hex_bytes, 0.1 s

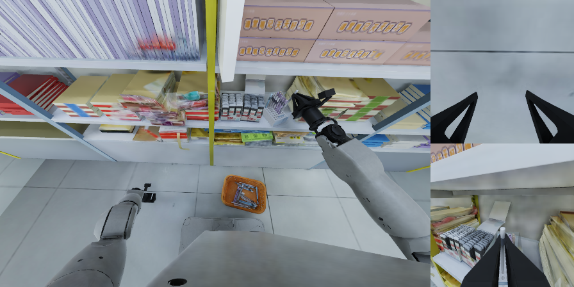R 350 355 464, -36 -12 93, 93 0 36, 7. L -513 1103 156, 0 100 0, 100 0 -1, 89. Base. Camera 1153, 1 85 53, 100 -1 0

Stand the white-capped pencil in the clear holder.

7FD80A8178068197F9F9480080080080080080002C800800800
